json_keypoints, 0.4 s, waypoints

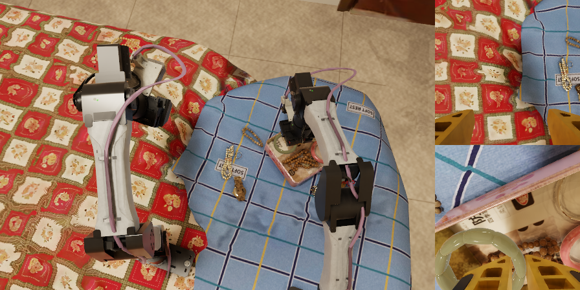R 415 -38 69, 0 -1 -100, 50 -86 1, 10. L 271 311 322, 48 -2 -88, -2 -100 1, 58. Camera -68 33 1070, 37 13 -92, 32 -95 0
{"right": {"points": [415.3, -36.5, 188.8, 407.4, -24.6, 68.7, 422.7, -50.9, 69.0]}, "left": {"points": [213.2, 313.0, 427.5, 270.1, 272.1, 322.6, 271.4, 350.3, 321.9]}}

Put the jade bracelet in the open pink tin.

{"right": {"points": [415.3, -35.5, 146.4, 407.4, -25.3, 26.4, 420.9, -48.5, 26.5]}, "left": {"points": [213.4, 313.0, 427.4, 270.4, 272.5, 322.5, 271.6, 350.1, 321.9]}}
